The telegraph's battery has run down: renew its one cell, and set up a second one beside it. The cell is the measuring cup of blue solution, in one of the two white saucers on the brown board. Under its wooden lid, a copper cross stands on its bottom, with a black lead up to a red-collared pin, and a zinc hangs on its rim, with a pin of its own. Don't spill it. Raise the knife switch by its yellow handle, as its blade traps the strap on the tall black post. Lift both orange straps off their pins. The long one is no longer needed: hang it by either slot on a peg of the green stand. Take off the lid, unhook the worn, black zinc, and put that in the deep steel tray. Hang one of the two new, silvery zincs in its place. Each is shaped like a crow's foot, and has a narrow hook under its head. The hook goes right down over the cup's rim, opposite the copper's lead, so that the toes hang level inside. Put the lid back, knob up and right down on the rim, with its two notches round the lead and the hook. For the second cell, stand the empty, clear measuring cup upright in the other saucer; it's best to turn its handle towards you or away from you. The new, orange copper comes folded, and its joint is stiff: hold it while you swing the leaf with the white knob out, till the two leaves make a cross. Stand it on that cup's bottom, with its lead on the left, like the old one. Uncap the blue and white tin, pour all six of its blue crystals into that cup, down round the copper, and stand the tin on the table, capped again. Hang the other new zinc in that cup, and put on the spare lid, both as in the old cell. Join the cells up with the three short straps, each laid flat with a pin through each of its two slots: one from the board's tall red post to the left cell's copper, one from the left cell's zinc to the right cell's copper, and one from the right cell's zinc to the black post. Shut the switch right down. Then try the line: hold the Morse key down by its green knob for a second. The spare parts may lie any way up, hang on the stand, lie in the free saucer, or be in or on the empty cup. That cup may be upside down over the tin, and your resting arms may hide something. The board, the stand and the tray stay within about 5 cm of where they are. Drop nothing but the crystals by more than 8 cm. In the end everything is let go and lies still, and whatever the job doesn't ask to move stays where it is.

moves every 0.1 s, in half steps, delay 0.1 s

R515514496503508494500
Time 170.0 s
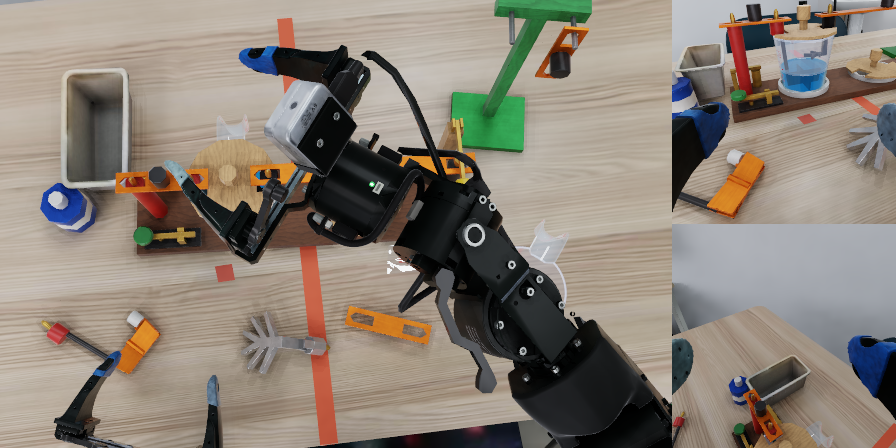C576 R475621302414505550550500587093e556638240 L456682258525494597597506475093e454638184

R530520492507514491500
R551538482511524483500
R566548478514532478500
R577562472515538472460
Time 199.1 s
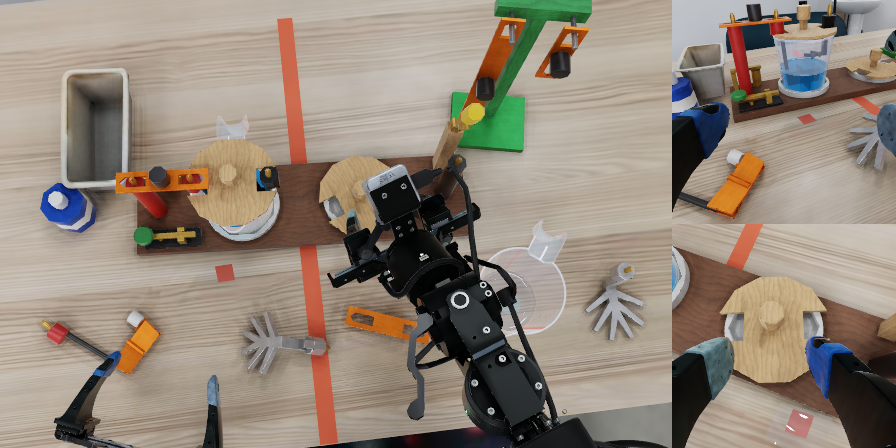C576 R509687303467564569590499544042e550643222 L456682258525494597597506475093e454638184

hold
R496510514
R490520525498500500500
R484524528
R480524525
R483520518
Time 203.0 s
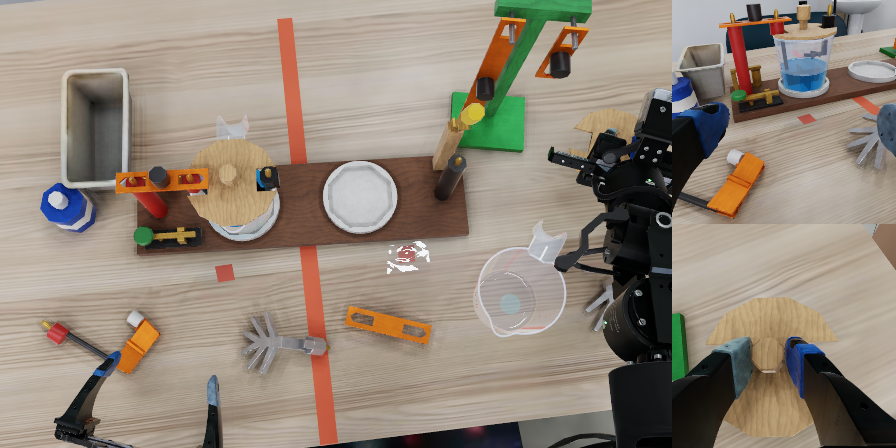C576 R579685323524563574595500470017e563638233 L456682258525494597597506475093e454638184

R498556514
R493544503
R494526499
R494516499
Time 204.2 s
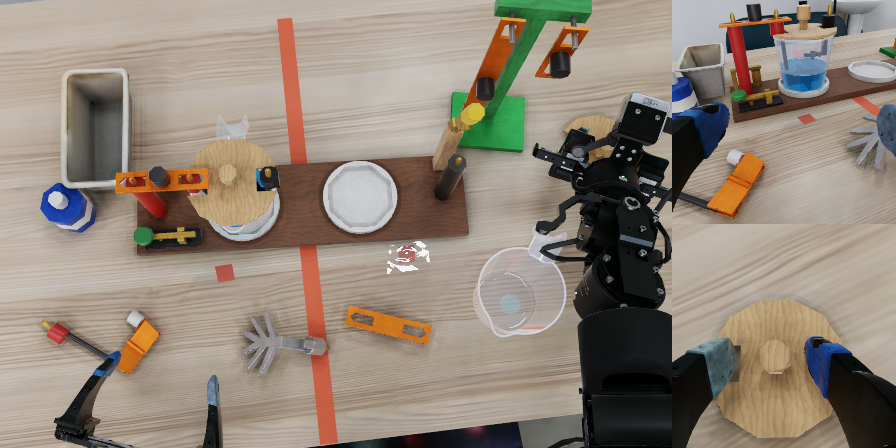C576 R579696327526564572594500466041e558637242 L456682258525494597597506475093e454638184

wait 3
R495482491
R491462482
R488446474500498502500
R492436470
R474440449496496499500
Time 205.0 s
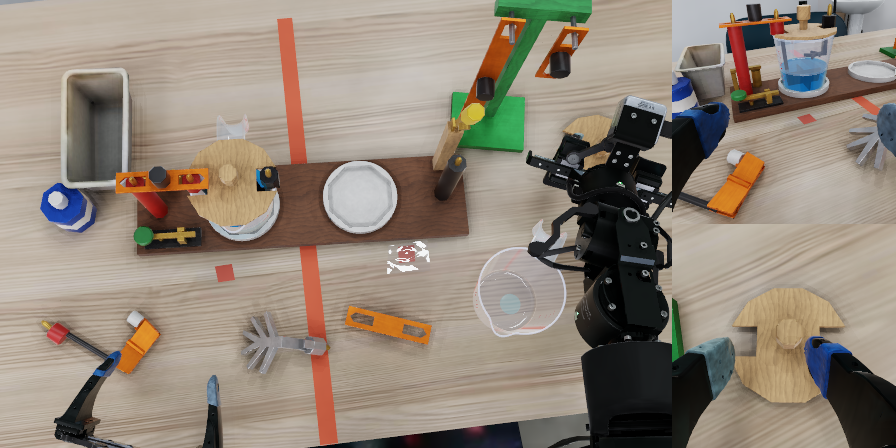C576 R575688321524566571595500468041e560639233 L456682258525494597597506475093e454638184

R448448431488490498500
R426452416482484497485
R419448408482482497485
R412456401480482499491
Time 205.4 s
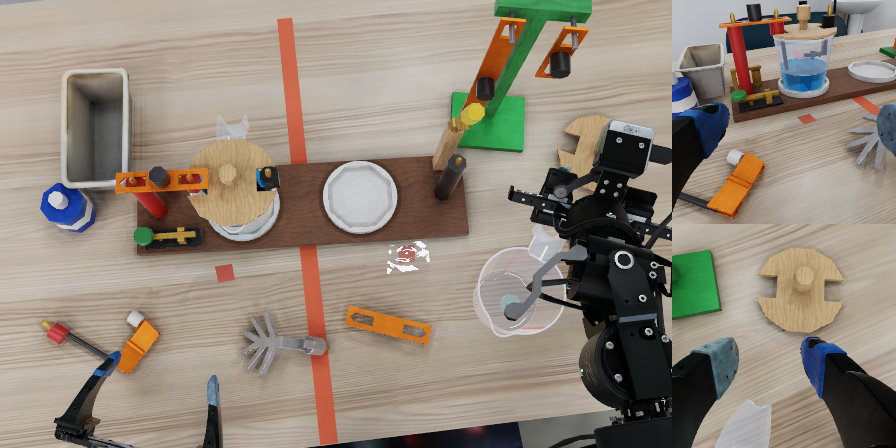C576 R565680307521573565597495474033e563639221 L456682258525494597597506475093e454638184

R411466399480482497500
R409480397478482499500e482498445
R407490396478482501500e466502444
R419498412481486503500
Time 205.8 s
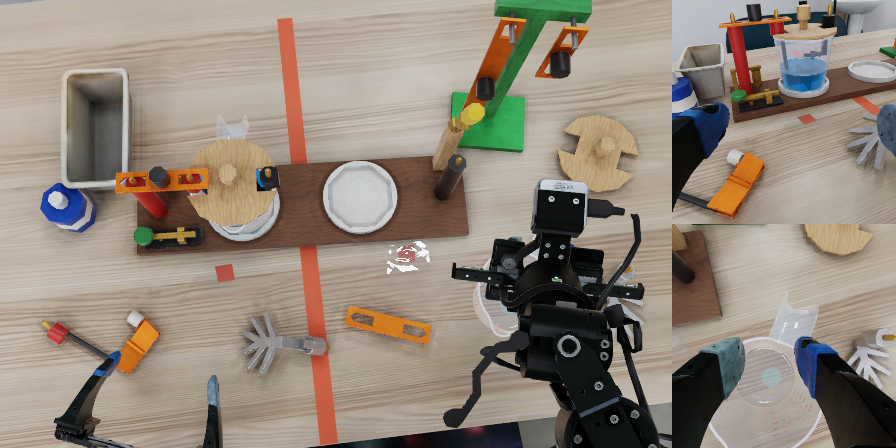C576 R545675284516583554599488489029e563637209 L456682258525494597597506475093e454638184

R436502431483488503500
R465514466490494500500e463506476
R483524491e456510481
R496520499
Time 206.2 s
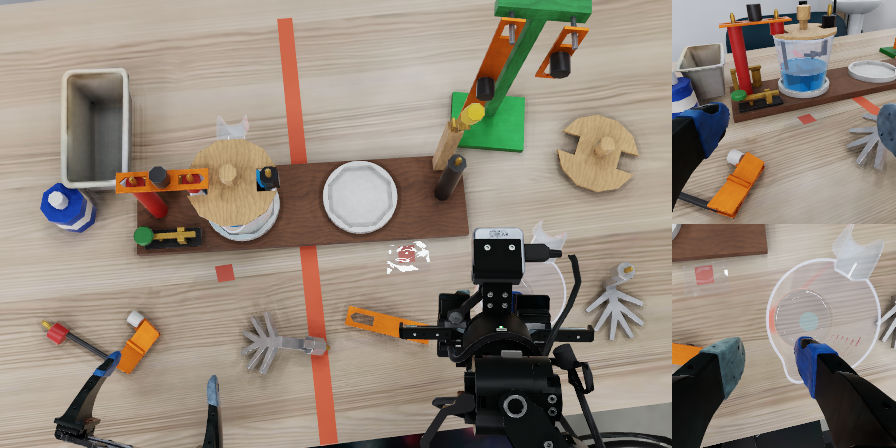C576 R536676276511586549599489497029e558638204 L456682258525494597597506475093e454638184

R506510499
R504502499
hold
hold
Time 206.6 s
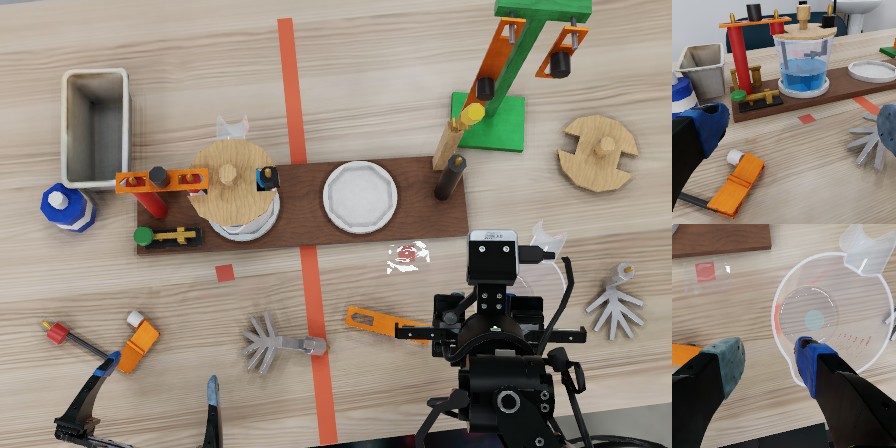C576 R536678276512587548599489496029e556638203 L456682258525494597597506475093e454638184

hold
R505516505498498500500
R508532513
R510538516498498502500
R509534518
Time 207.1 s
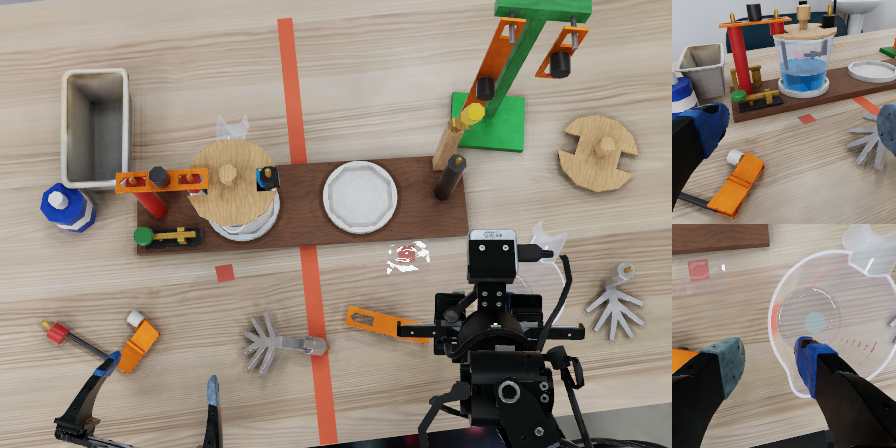C576 R537683277510587548599490497029e555639204 L456682258525494597597506475093e454638184

R508526515e489506508
R504520513e487506508
R498512510
R499508506
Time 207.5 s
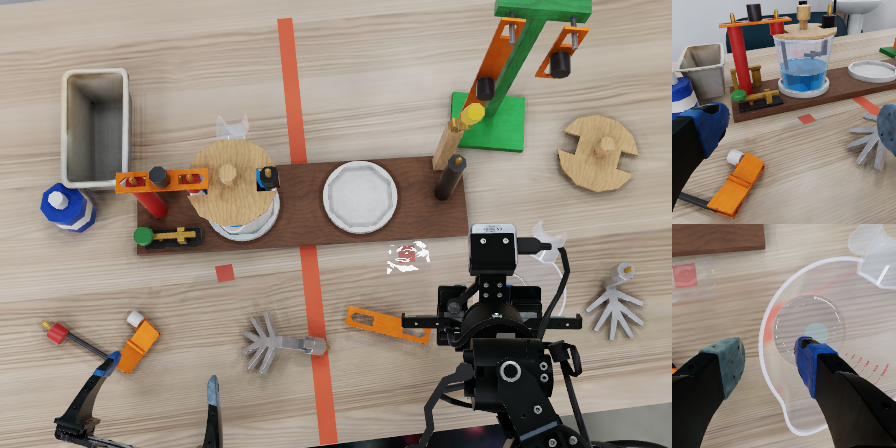C576 R538687279511587547599489497029e554639205 L456682258525494597597506475093e454638184

R499502504500498500471
R499500504500498500471
R499498504500500500485
hold
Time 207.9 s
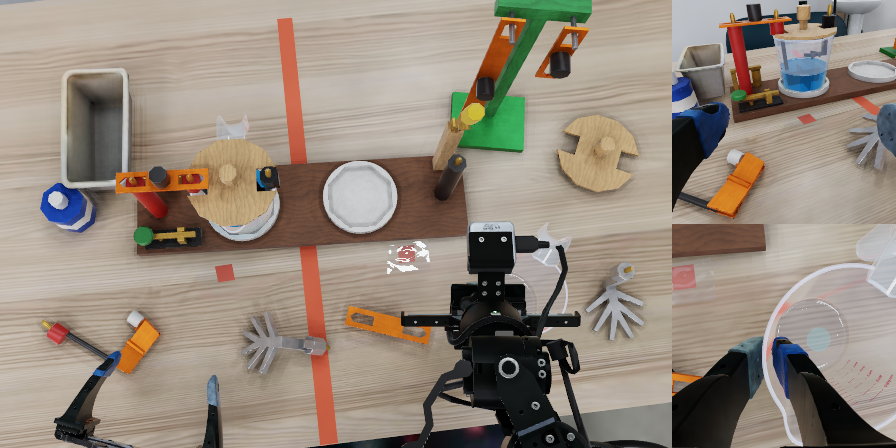C576 R538688280511587547599489498002e554640206 L456682258525494597597506475093e454638184

hold
hold
R500484500
R500468500
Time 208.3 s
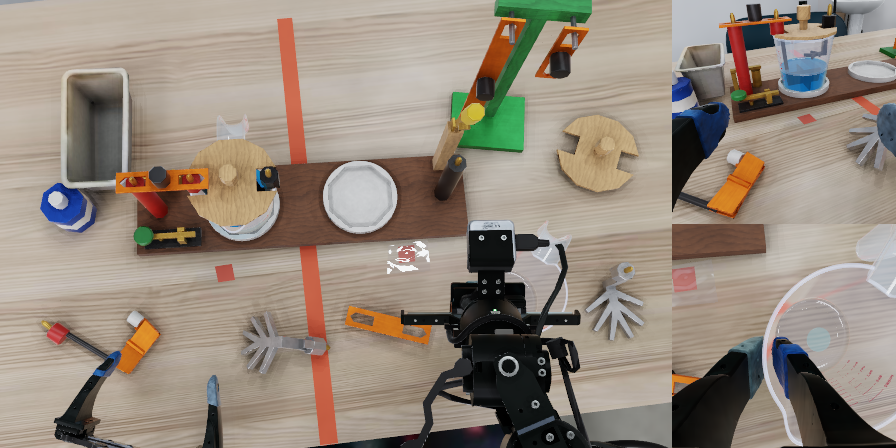C576 R538688280511588547599489498002e554640206 L456682258525494597597506475093e454638184

R500452498
R501444494506498501498
R498448461512490504498
R499458429514486504498
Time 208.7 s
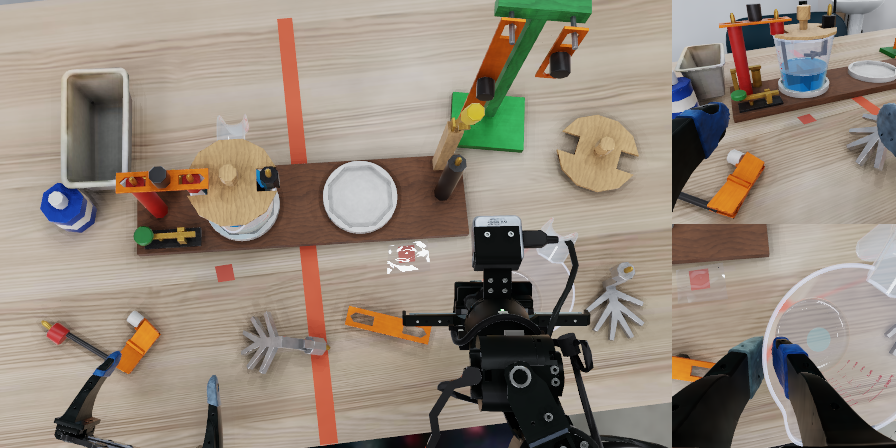C576 R538678277508586550600490500002e557636201 L456682258525494597597506475093e454638184

R485462413512480504498
R474460419513476506498
R443470463509470505498
R418482503506470501498
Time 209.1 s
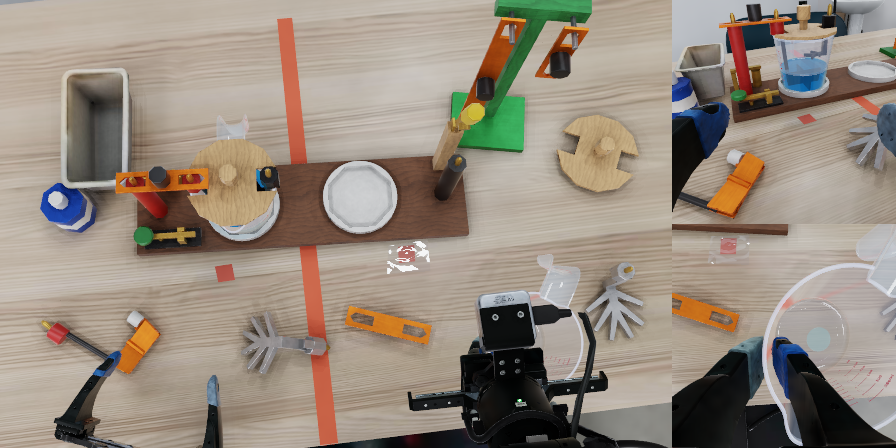C576 R533672262498583556599493515002e560629191 L456682258525494597597506475093e454638184

R393486548508468501498
R381496562502468502498
R390502582500468500498
R400506596498470498498
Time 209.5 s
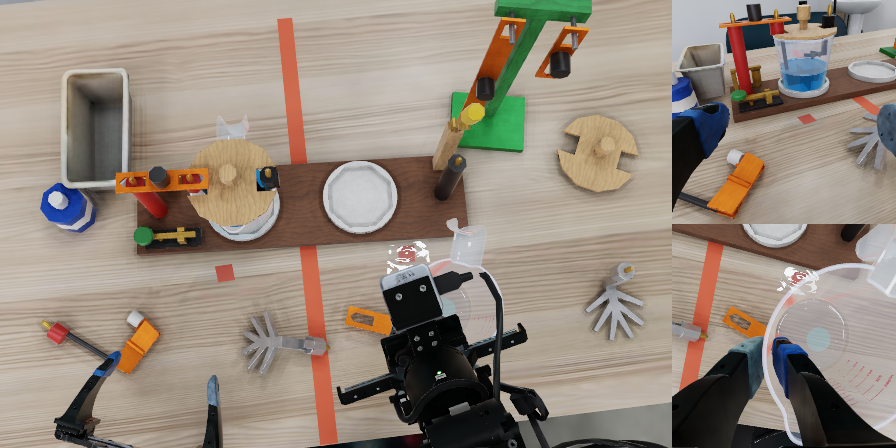C576 R511671274485582556592492537002e553638204 L456682258525494597597506475093e454638184

R424516610495476493498
R441522618491478491498
R463524608489484490498e475494634
R477522596491490491498e486482617
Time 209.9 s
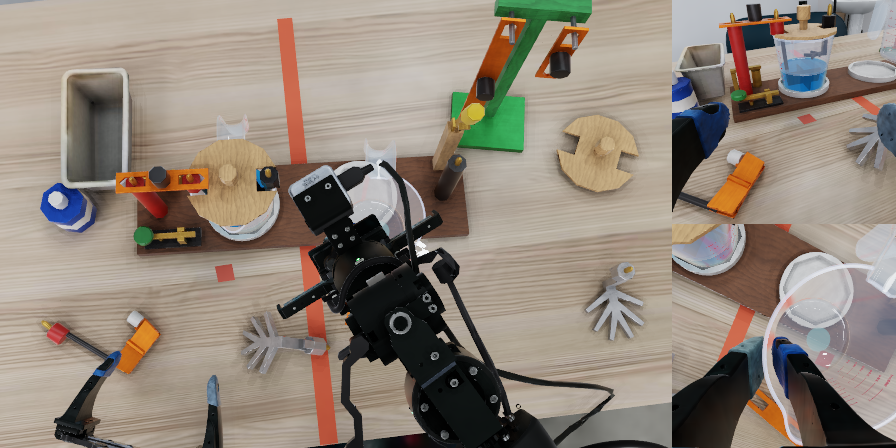C576 R498675296479585548585492552002e543644227 L456682258525494597597506475093e454638184

R493530560496494489498
R496536528497496495498
R496528501
R496510499e507498507
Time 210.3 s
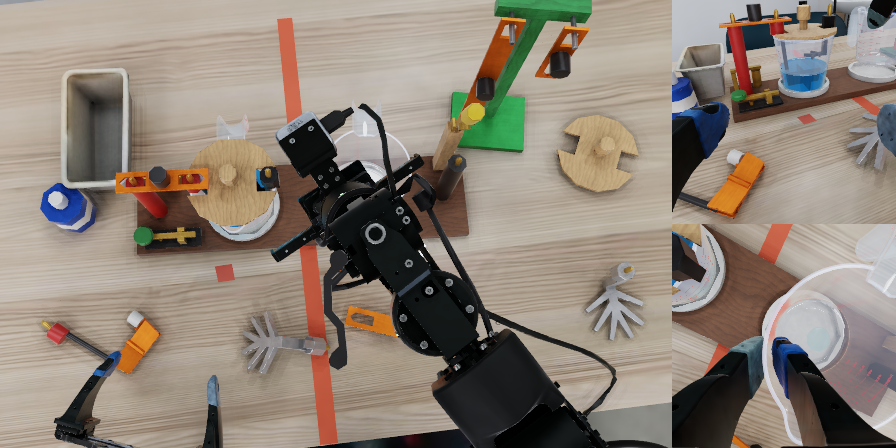C576 R498681304483588544583489554002e541642239 L456682258525494597597506475093e454638184

R496498501e507498507
hold
hold
hold
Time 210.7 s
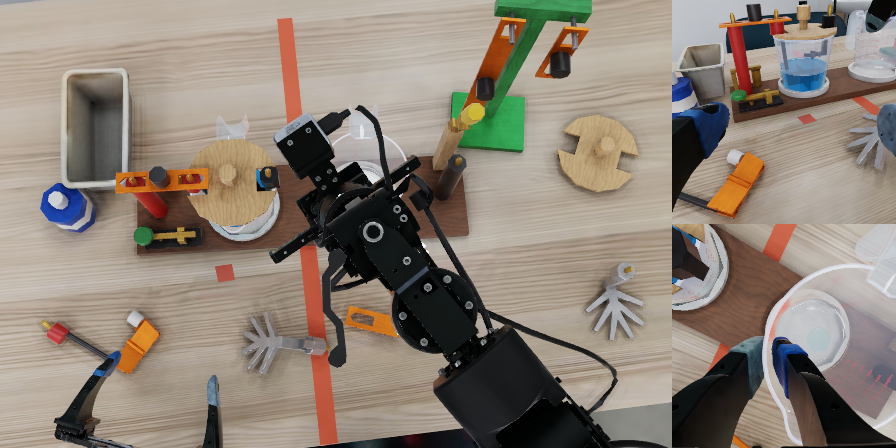C576 R497681304482588544583490555002e542641240 L456682258525494597597506475093e454638184

hold
R496508501502500498498
R495516503
R498520500
R498516500
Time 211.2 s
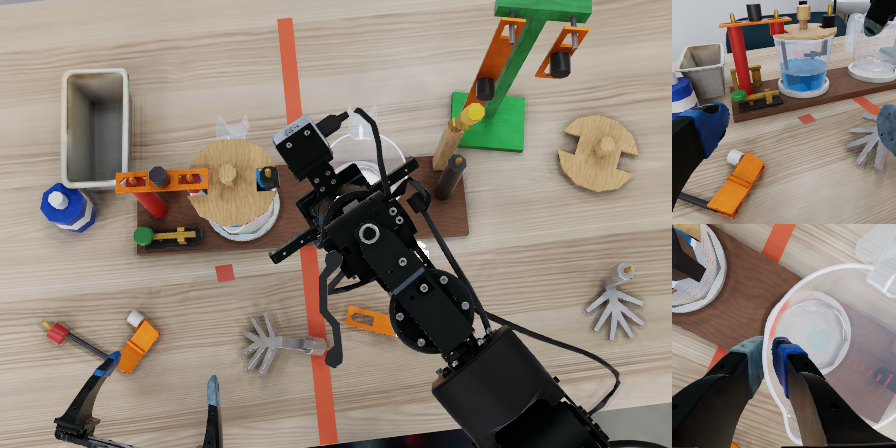C576 R497683304482587545583489555002e542641240 L456682258525494597597506475093e454638184

R498510500e512496512
R498508498e514494514
R500504500502498498521
R500502500500500498521
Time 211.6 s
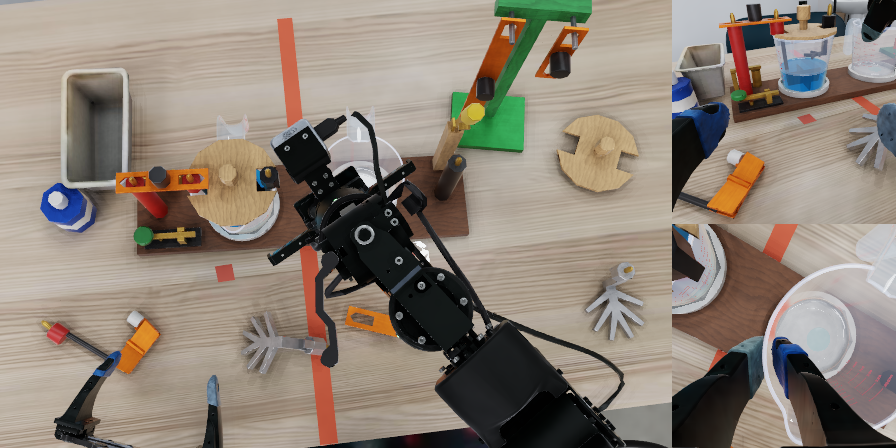C576 R496684304482587546583488555007e543641241 L456682258525494597597506475093e454638184

R500502500500500498515
hold
hold
hold
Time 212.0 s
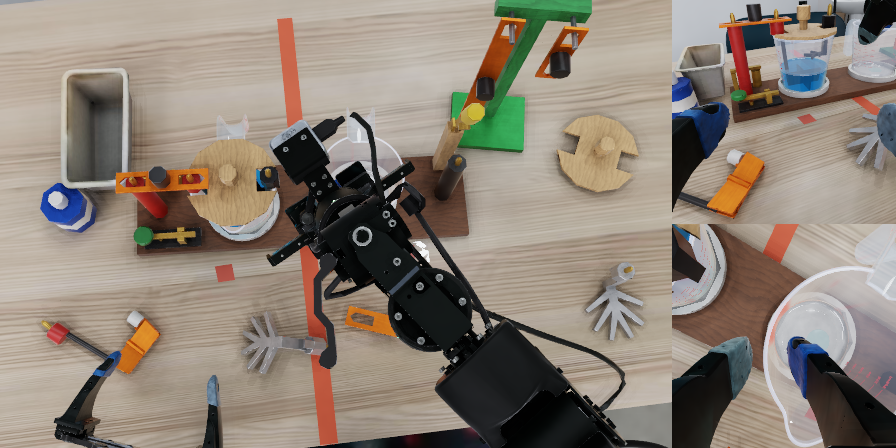C576 R496684304483587546583487555020e543641241 L456682258525494597597506475093e455637183

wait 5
R505484491 L490502502487496494500
R509466481498500500500 L479504507476490488500
R508450477 L469502505466486485500
R510446475 L463504504459482479500
R532454479507500507500 L463502506455482479460
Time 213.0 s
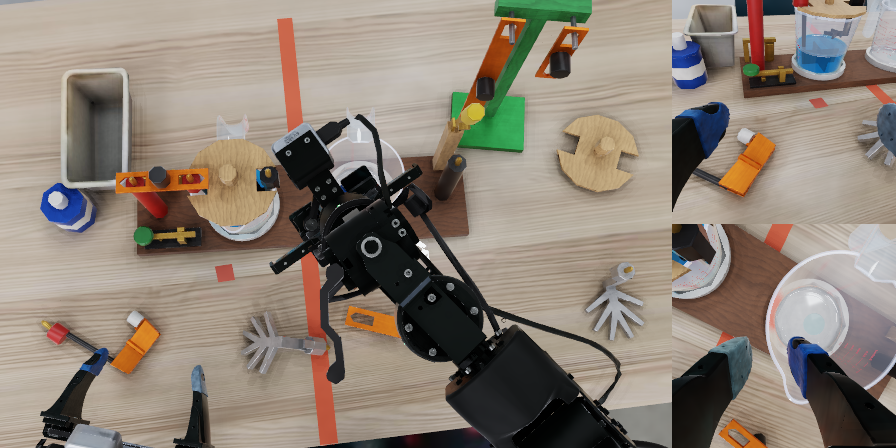C576 R498677299484588544583488555020e548641239 L449684260516516597598490485093e456635180

R551464484514500514500e572496467 L463502506453482478460
R586470481521500520500e607484440 L460498508455480479464
R606466480527500522500 L460498510455480479482e482494497
R623464477529500525529 L457498514455480479493e470502508
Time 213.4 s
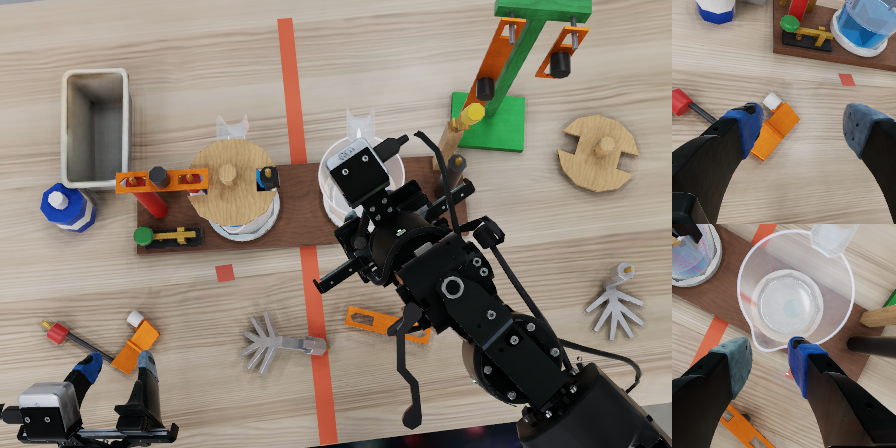C576 R510671296473580554584491554021e561638231 L443686261509545589596473504047e457633177

R625460477531500525529 L459500514454486481500
R629462476531500523517 L454496519456482481500
R627464475529500525500 L452494523458482481500
R615470479523500520500 L452492525458482481500
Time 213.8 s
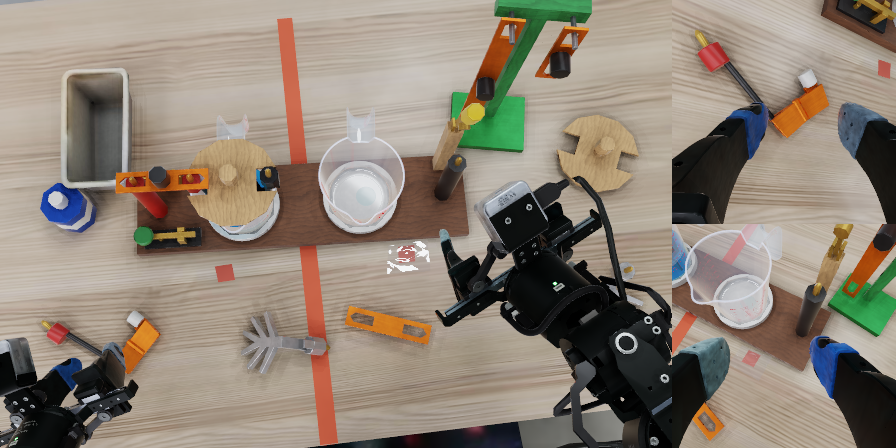C576 R533662292457558570584498554048e581624212 L436688261508574567588463530043e451635181

R604480482520502515500 L449492526458482481500
R573484487514502512500 L449494526456480481500
R554492490509504507500 L449496526456480481500
R525492496505502505500 L451494527456482481500
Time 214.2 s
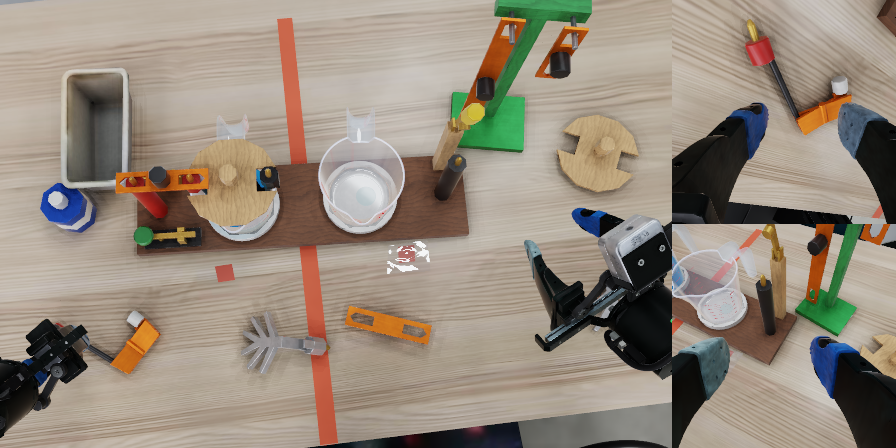C576 R550658289451543576584500554048e585614203 L427688263514591540576465554043e442638195

R510498498 L450496525456480481500
L451498527458480481500
L456500525458482481500e445456603
L472508522474488488500e462462573
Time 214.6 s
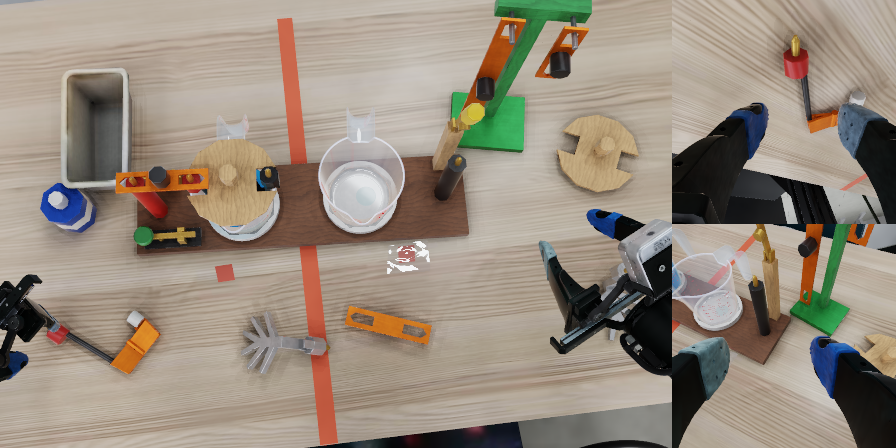C576 R552657288452541577585500553048e585613202 L420690266528596507561476575043e432635214

L478516513486492498500
L493512507
L501504504
L501498504
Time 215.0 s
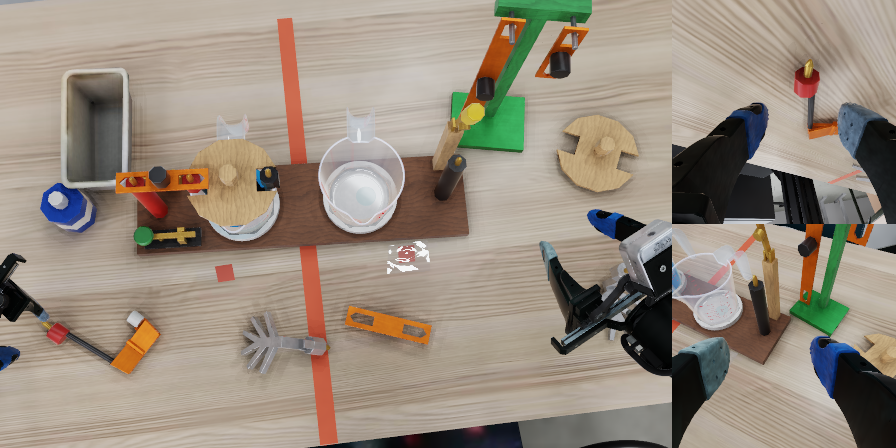C576 R552657288451541577585500553048e585613202 L417692267529596502558481579043e428632222

L502500502
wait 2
R480506487498498500500 L508516503502504502500
R461512476 L514530504
R426520454494494497500 L520536503
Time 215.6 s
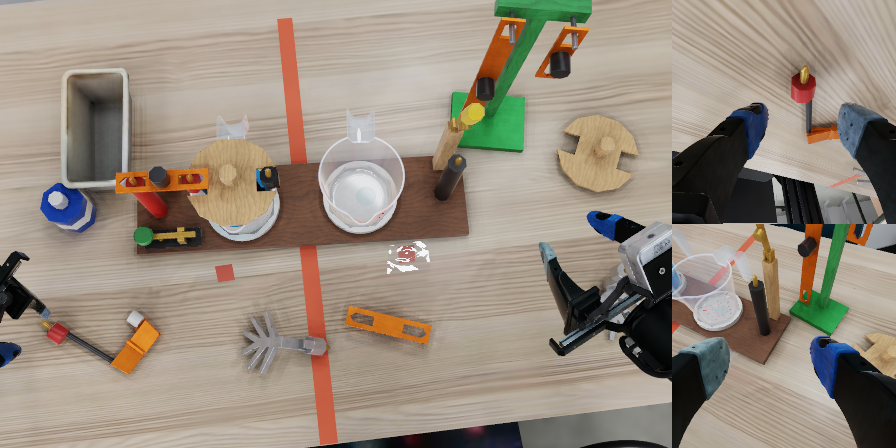C576 R550658287452541577585500553048e584614200 L418694268528596503560481578043e429632223

R403528436490492496500 L518536503500502500500
R388528428488492500489 L512530502
R386528427488492500489 L510524502
R394524437490492500492 L506514501
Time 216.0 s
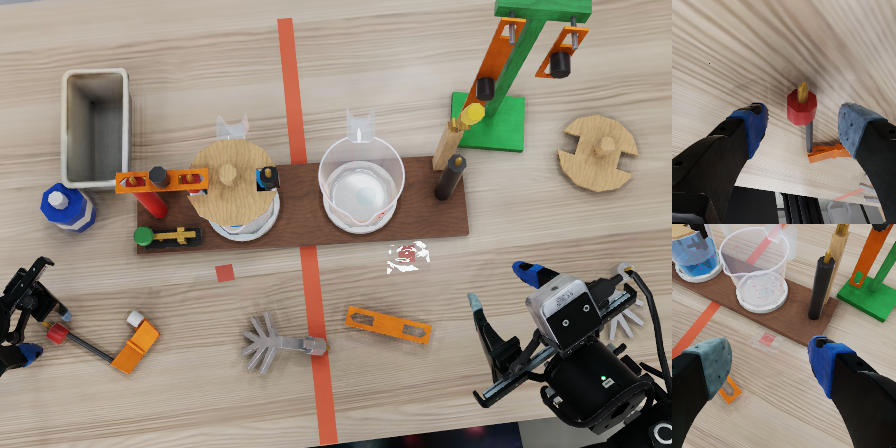C576 R533664275451548573583500556043e580616196 L420700268528596503560481577043e431633224

R407520447492494501500 L504506503
R436516480 L502502502500500500460e492494501
R455516505 L500502500500500500460e490494498
R480510513 L493484495497500504472
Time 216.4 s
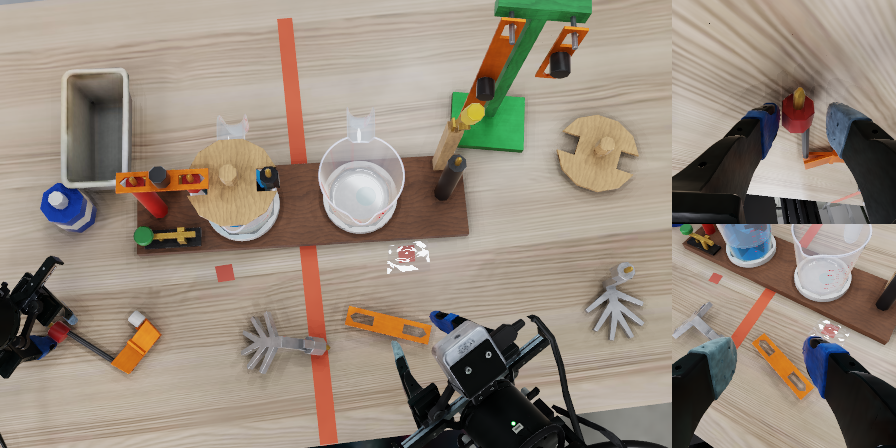C576 R516668268448550569581503559039e573621193 L422702269529596503561479577020e431633225

R493508503 L490466496497498504482
R500504500 L500452500504502503482
L508448499506504501482
L534446501518512503490
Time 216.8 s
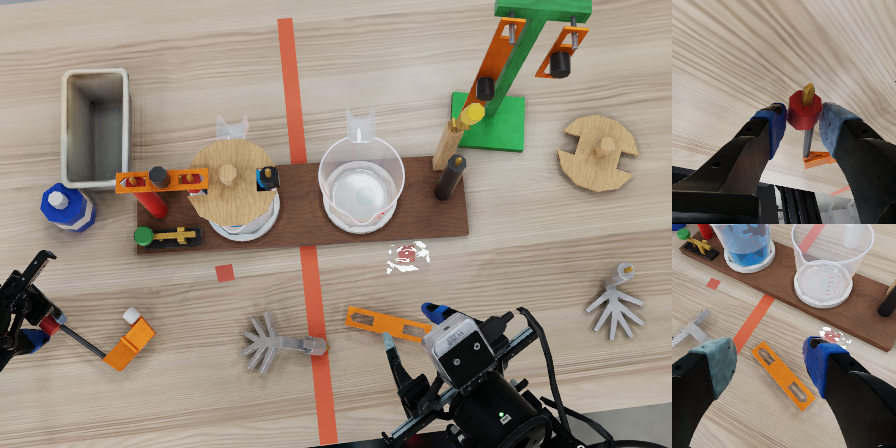C576 R516669268448550569581503559039e572623193 L422693269527596504562480576020e429633220

L558446507528520504490
L586440505538530506490e491496428
L598434505543534507490e495494428
L601430504545536511490
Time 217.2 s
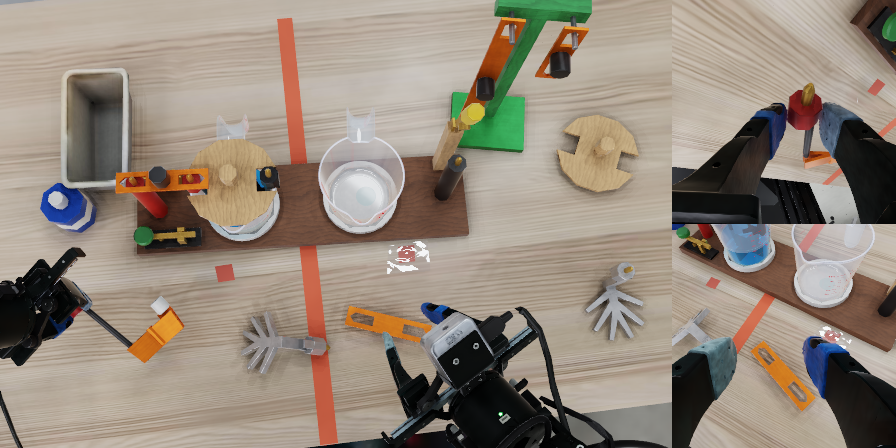C576 R516669268448551569581503559039e572623194 L436681273525593526575465556020e429633209

L607432505545536509490
L608442511547536507490
L612454511548536505490
L616472508546536503490
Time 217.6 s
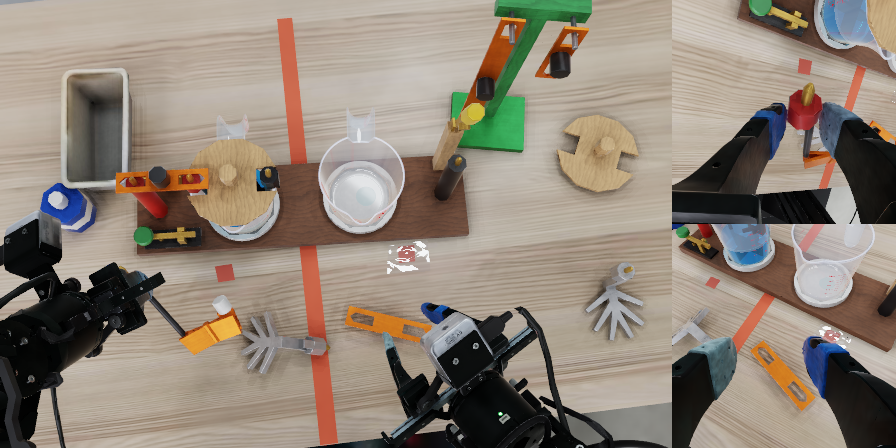C576 R516669268448551569581503559039e572623194 L456669277526582550588458522020e432634201

L618480510546536503490
L618492508544536505490e543522486
L620496511544536503490
L610498509540534500490
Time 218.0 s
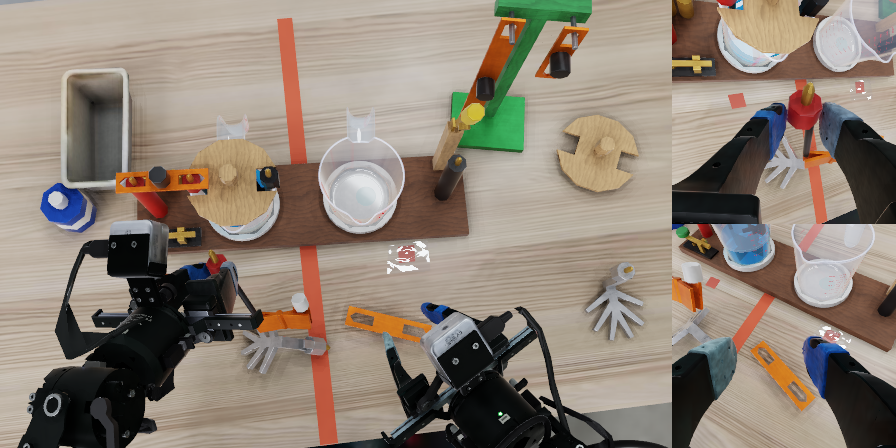C576 R516669268448551569581503559039e572623194 L478666281537563568592463484020e438638199

L596502507536530504490
L570502505526520504490
L550498506516514500490
L523496506508506499490
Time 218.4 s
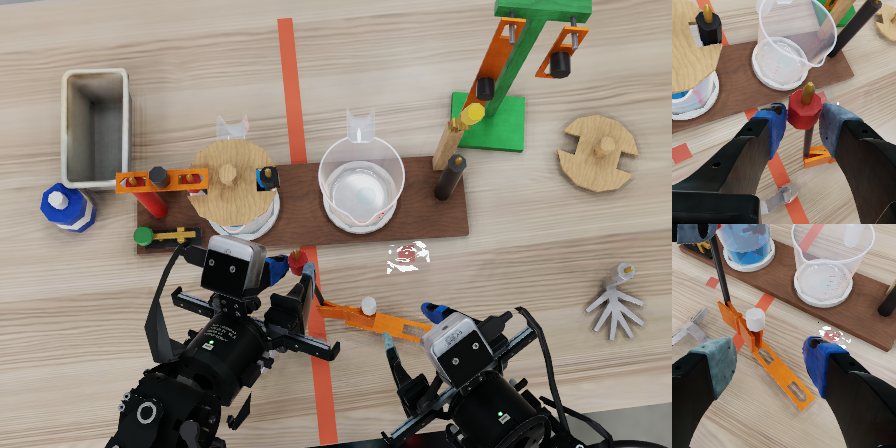C576 R516669268448551569581503559039e572623194 L492667281548551572588471462020e442640199

L507496505
L502496502
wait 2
R491512509499500504500
R481524515500502510500
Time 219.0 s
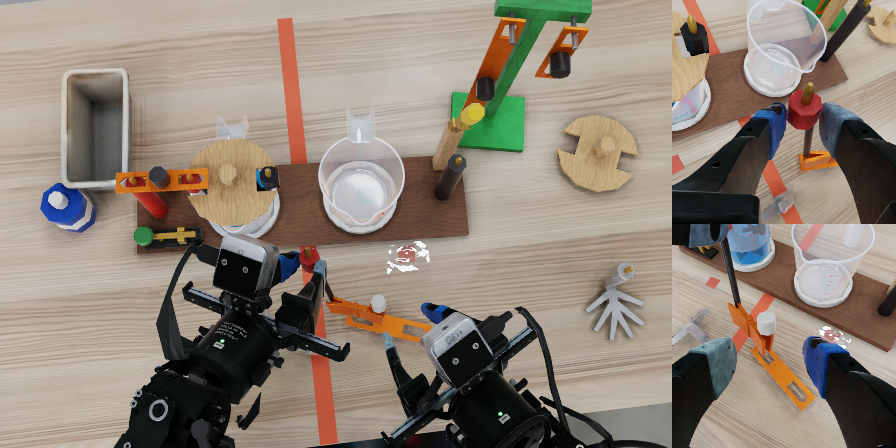C576 R516669269448551569581503559039e572624194 L493667282548550572588471462020e443641200

R475526520500502510500
R474524522501502508500
R478514523
R483512518
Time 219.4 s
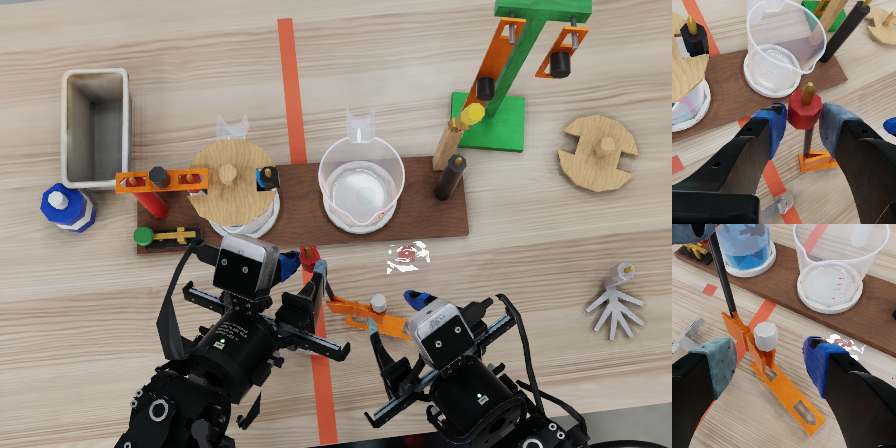C576 R511675273447548570581507558039e568630197 L493667282548550572588471462020e443641200

R488506510
R493502505
R496500501500498500461
R496500499500498500461
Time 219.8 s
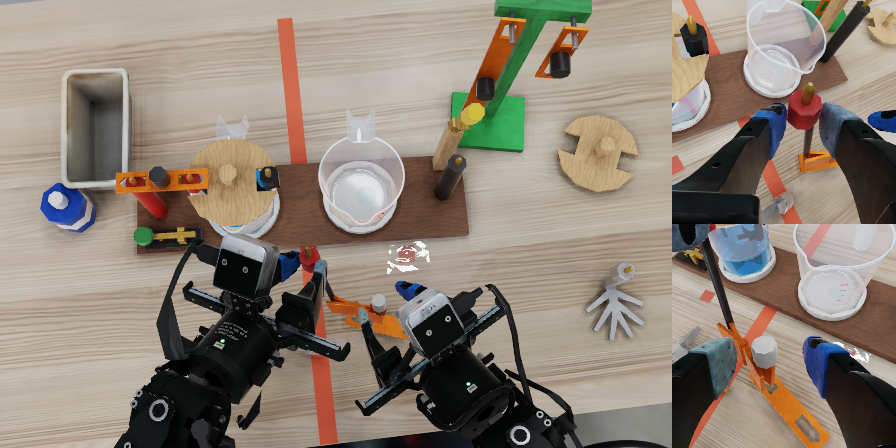C576 R510675275446547570581507558024e566632199 L493667282548550572588471462020e443641200

R498500500500500502476
R500500500500500500486
R500500500500500500486
R500500502500500500486
R499500504497486506490 L501502504503516494490
R499502506495470509490 L505502509505530491490
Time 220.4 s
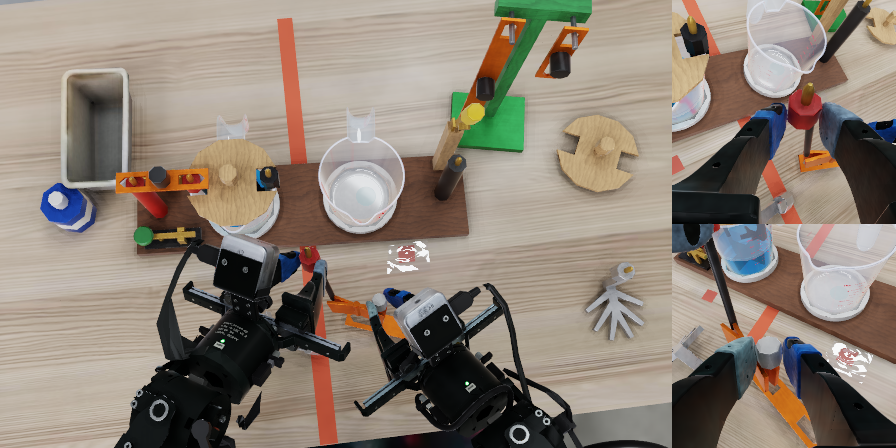C576 R509676275443547567579509561015e567632201 L493668282551549571586470459020e442640201

R497500508496464512490 L508498511505536491490
R498498512498466510490 L508496513507536491490
R498500510498466510490 L508498511505538491490
R497500508496464510490 L511498510505538491490
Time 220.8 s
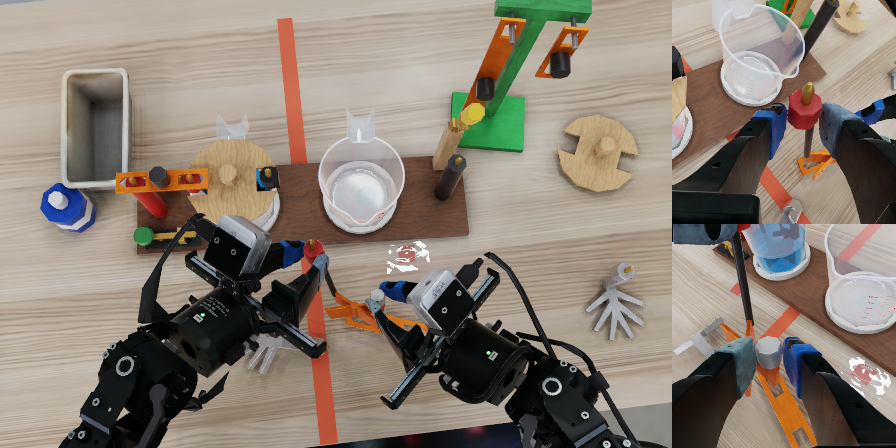C576 R509676276427545551563516576015e571632208 L494668284568543559573467441020e439639207

R497500508496464510490 L511498508505538491490
R497500508496464510490 L511498508506538489490
R497500508496466512490e517490575 L513498508506536489490
R496500510496466512490e527472597 L513498508505536491490
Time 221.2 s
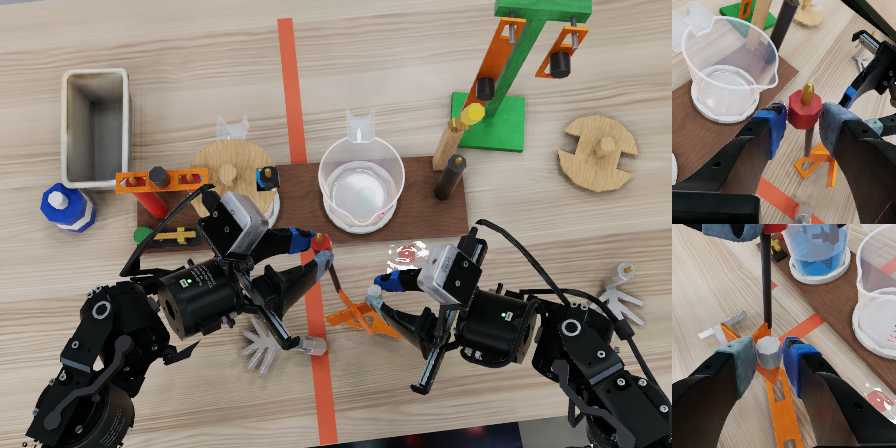C576 R508677277412539526537523590015e574632221 L496668286586535538550464421020e436638217

R499498506497480506490 L511496506503522494490e478476553
L503496505502510498490
L502496498
R497498495 L503498494
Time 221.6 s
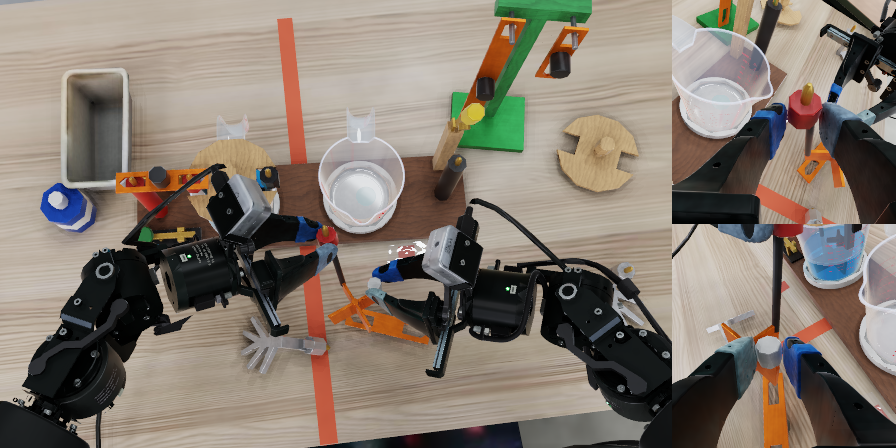C576 R509677278409537519530525592015e577629230 L497669288589533531542464417019e434635224

R497498495 L503496494
R499498496 L503494494
L503496496
L503496496
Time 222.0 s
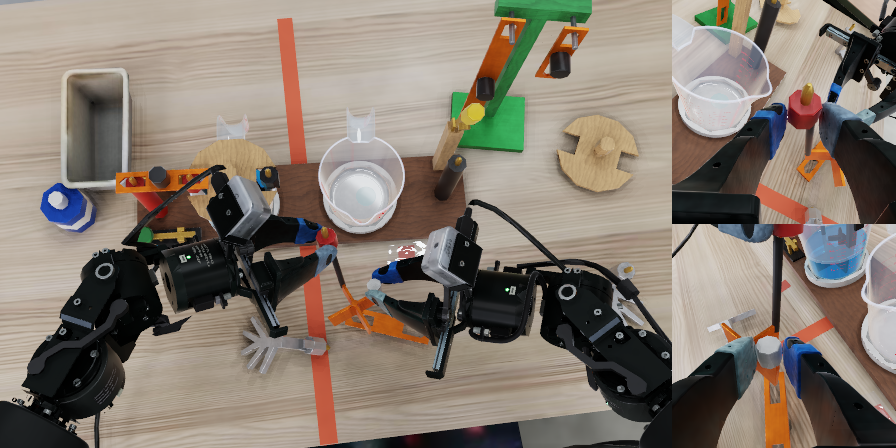C576 R509677278409537519529525592015e577629230 L497669288589533531542464416019e434635224

L502496498
L502496498
L502496498
L502496498
L502496498
L502496498
L502496498
L502498498
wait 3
R500500500502500500519
R500500500502500500519
R500502500500500500515
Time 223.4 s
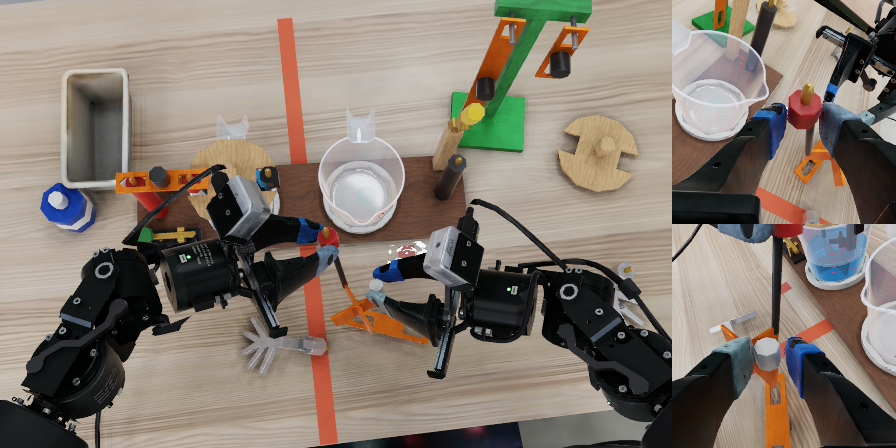C576 R509676278409536519529525592024e577629230 L497667287590530530540464416019e434635225

L494508501499498506490
L494508501499498506490
L493506503
L495508503
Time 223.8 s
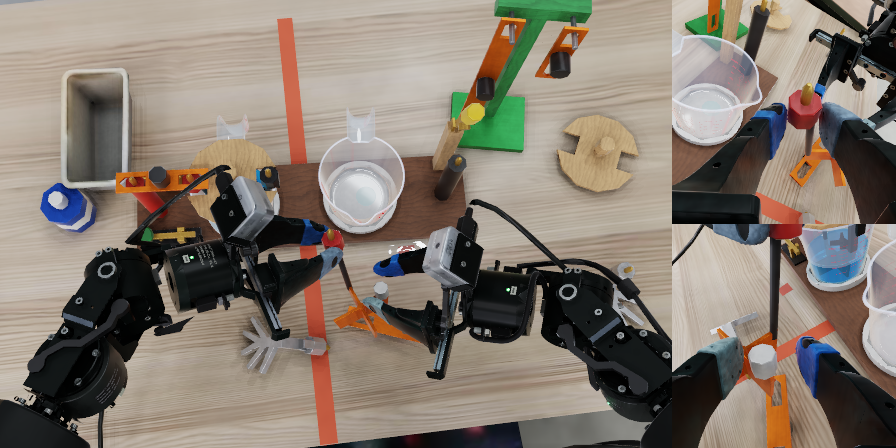C576 R508676278409536518528525593031e578628230 L498667287591530529539464415019e434635225

R523492497 L495506503
R546482491 L495504505
R568476492501504496500 L495504505
R573470497503510496500 L497502504e484484512
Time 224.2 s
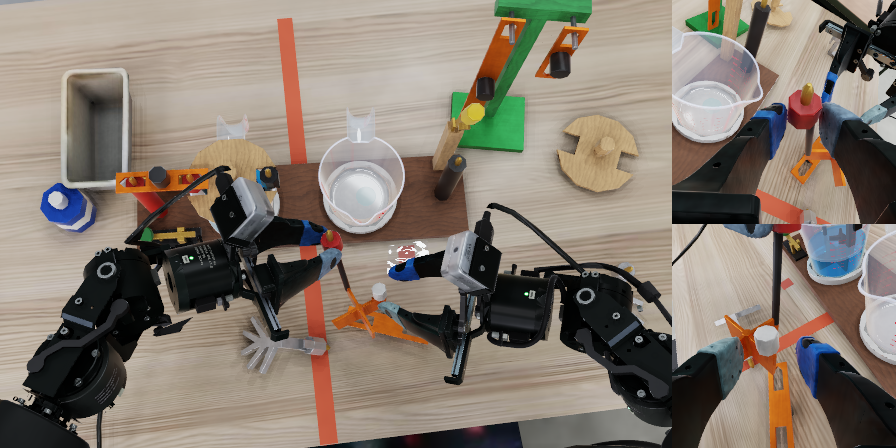C576 R516674276409537518529525592031e582623229 L498668287590531529539464415019e433635225

R581464515507530493500e554420490 L498486510502488502490e475480506
R590462530512548488500e554406490 L496470515505482509490
R599460528515552482519 L500440528509468507490
R599458528513554482519 L499424532509456509490
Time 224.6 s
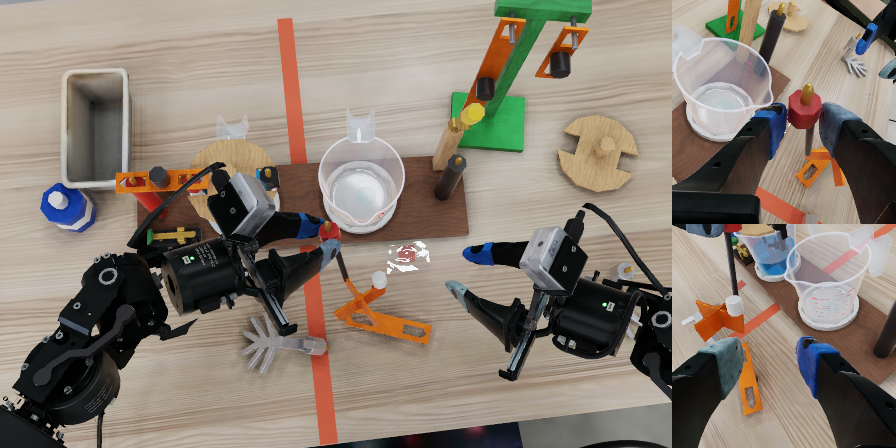C576 R534667281422540548558515580039e591607227 L497662291583536543554469422019e431633224

R592456531515552484510 L501414531509450509490
R585460527512546486500 L502412529511450510490
R560472516507532491500 L503436531513450510490
R539480512505520493500 L509458532513450510490
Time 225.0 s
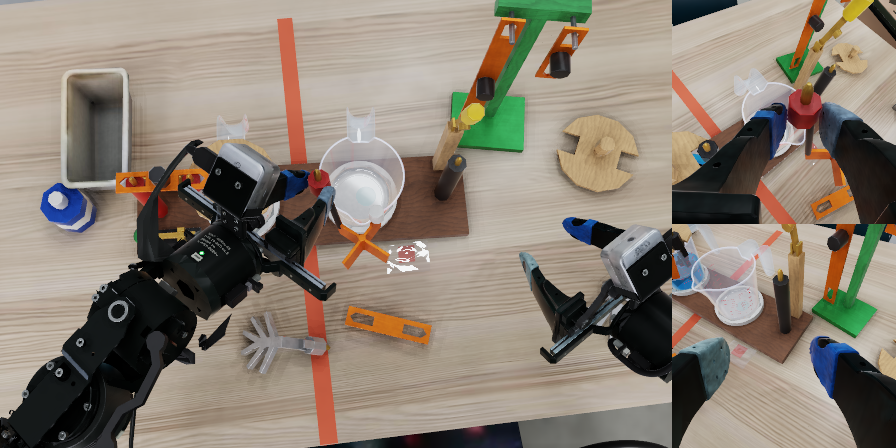C576 R551659288447541575582502557048e594593229 L494647299556539573583482447019e433634223

R517490505503510496500 L513488532509450509490
R504496501 L517502531511450508490
L515516533511450510490
L513526530508454511490e610538493
